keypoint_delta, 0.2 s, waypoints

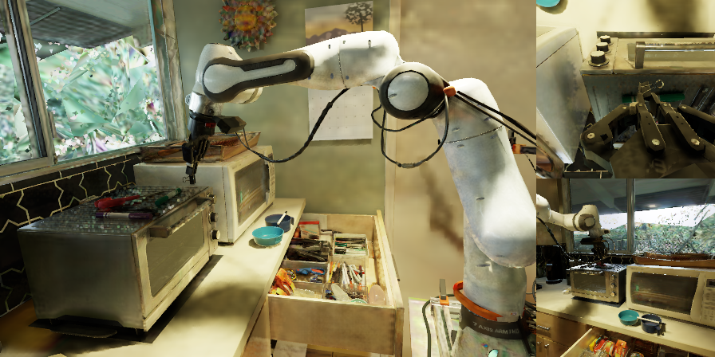R -229 173 918, -33 94 9, -24 0 -97, 16. Camera 503, -1 22 97, 100 5 0

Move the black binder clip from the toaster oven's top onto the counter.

R497489501496499483504499514
